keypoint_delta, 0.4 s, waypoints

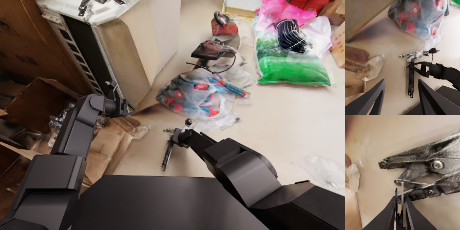R 20 765 301, -51 81 28, 78 57 -24, 14. L -170 559 345, 57 76 32, 82 -53 -19, 50. Base. Camera 794, 2 86 51, 100 -2 0

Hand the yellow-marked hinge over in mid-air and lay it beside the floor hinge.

R499500499513508498491492506 L500499502505497496498502498 B500500500
